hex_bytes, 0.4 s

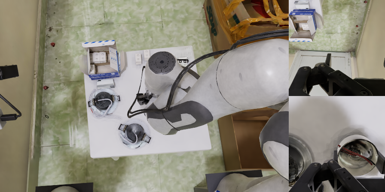R 43 932 279, 0 100 -1, -99 -1 -17, 62. L -357 569 247, -3 88 48, -100 1 -9, 88. Camera 952, 0 95 31, 100 0 0

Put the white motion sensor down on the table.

8018058667FD80080100B800800800800800800000
